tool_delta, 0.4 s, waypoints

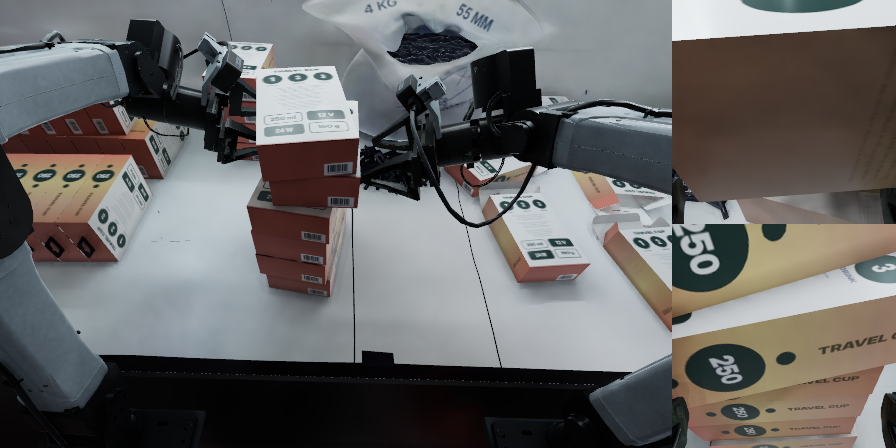R 68 310 409, -92 35 17, 21 6 98, 98. L -104 297 472, 95 30 12, 11 4 -99, 98. Camera 552, 1 75 66, 100 -2 0

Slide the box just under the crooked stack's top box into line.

R530478519502507492500 L505510517493503492501
